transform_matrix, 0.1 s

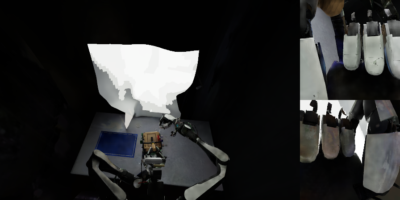R 512 -84 201, -14 97 -21, -99 -12 11, 0, tips 44 85 65, 46 59 70, 26 76 6, 41 75 -7, 54 72 -21. L 308 -24 250, 88 8 -46, 11 -99 5, 18, tips 44 -93 68, 44 -48 68, 25 -71 7, 30 -78 -18, 50 -69 -22. Camera -42 23 1209, 64 -3 -77, -3 -100 1
right matrix: -0.086 -0.987 -0.139 0.512 -0.221 -0.117 0.968 -0.084 -0.971 0.114 -0.208 0.201; gripper: 0.000; thumb: 0.044 0.085 0.065; index: 0.046 0.059 0.070; middle: 0.026 0.076 0.006; ring: 0.041 0.075 -0.007; little: 0.054 0.072 -0.021
left matrix: 0.453 0.112 0.884 0.308 0.099 -0.992 0.075 -0.024 0.886 0.053 -0.461 0.250; gripper: 0.018; thumb: 0.044 -0.093 0.068; index: 0.044 -0.048 0.068; middle: 0.025 -0.071 0.007; ring: 0.030 -0.078 -0.018; little: 0.050 -0.069 -0.022

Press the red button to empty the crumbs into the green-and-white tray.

right matrix: -0.054 -0.989 -0.138 0.491 -0.357 -0.109 0.928 -0.064 -0.932 0.100 -0.347 0.195
left gripper: 0.000; thumb: 0.043 -0.093 0.068
